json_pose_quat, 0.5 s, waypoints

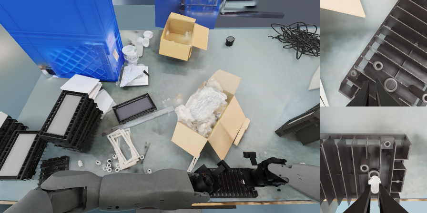R 262 -317 56, -2 -1 -100, 3 -100 1, 11. L 281 -159 43, 30 -42 -86, -81 -58 0, 9. Base. Head 0 58. Camera 160 62 819, 53 1 -85, 2 -100 0
{"right": {"position": [0.262, -0.317, 0.056], "rotation": [0.006, 1.000, 0.015, -0.012], "gripper": 0.011}, "left": {"position": [0.281, -0.159, 0.043], "rotation": [0.123, 0.856, -0.442, 0.238], "gripper": 0.009}, "base": [0.000, 0.000, 0.000], "head": [0.000, 1.016]}

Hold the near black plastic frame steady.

{"right": {"position": [0.264, -0.316, 0.043], "rotation": [0.006, 1.000, 0.016, -0.011], "gripper": 0.005}, "left": {"position": [0.281, -0.155, 0.041], "rotation": [0.121, 0.857, -0.442, 0.235]}}
